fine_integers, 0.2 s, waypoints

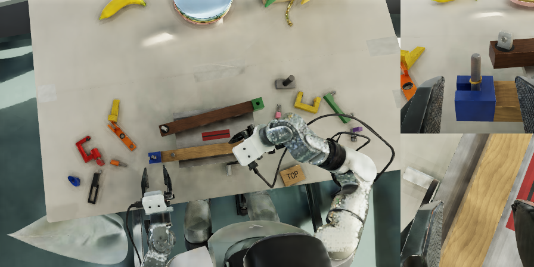R 237 -3 120, -12 58 -81, 89 43 17, 40. L 202 213 131, 98 6 -17, 5 -100 -2, 42. Camera 176 101 833, 16 -2 -99, -10 -99 0
23744,-312,11983,-13431,-22772,-6374,3998,20155,21257,13070,-23668,-485,-19924,4190

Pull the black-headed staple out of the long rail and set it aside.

23478,-1853,12050,-11916,-24810,-5571,4134,20154,21286,13063,-23658,-476,-19913,4354
